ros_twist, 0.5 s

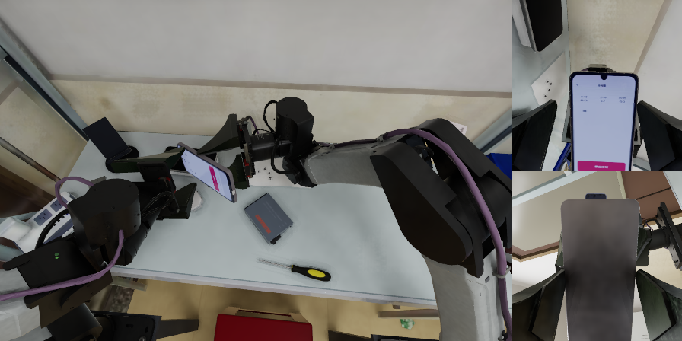R 300 123 166, -25 97 -2, -33 -10 -94, 75. L 293 176 155, 93 -3 -36, 36 9 93, 86. Camera 54 2 560, 52 6 -85, 7 -100 -3

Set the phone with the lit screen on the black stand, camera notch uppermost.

right_twist: {linear: {x: 0.005, y: -0.003, z: -0.001}, angular: {x: 0.00, y: 0.00, z: 0.00}}
right_gripper: {position: 0.034}
left_twist: {linear: {x: 0.009, y: -0.008, z: -0.002}, angular: {x: 0.01, y: 0.01, z: -0.01}}
left_gripper: {position: 0.087}
